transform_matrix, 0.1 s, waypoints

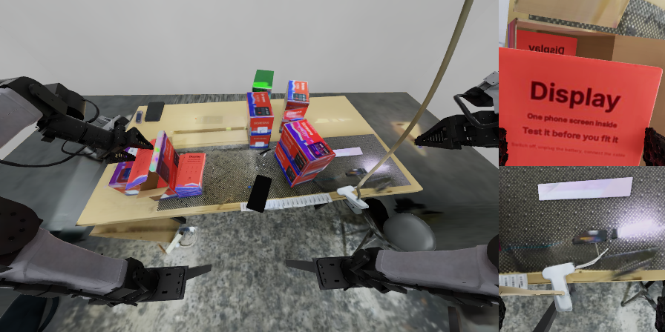R 274 -471 297, 46 2 -89, 1 -100 -2, 94. L 370 363 168, 25 -39 -89, 22 -87 44, 82. Camera 55 15 546, 54 -4 -84, -5 -100 2
right matrix: 0.885 0.009 0.465 0.274 -0.002 -1.000 0.023 -0.471 0.465 -0.021 -0.885 0.297; gripper: 0.094
left matrix: 0.943 0.221 0.249 0.370 0.306 -0.870 -0.386 0.363 0.131 0.440 -0.888 0.168; gripper: 0.082

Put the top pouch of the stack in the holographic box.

right matrix: 0.885 0.010 0.465 0.274 -0.002 -1.000 0.024 -0.471 0.465 -0.022 -0.885 0.297
left matrix: 0.940 0.245 0.239 0.377 0.330 -0.835 -0.441 0.355 0.091 0.493 -0.865 0.153; gripper: 0.060
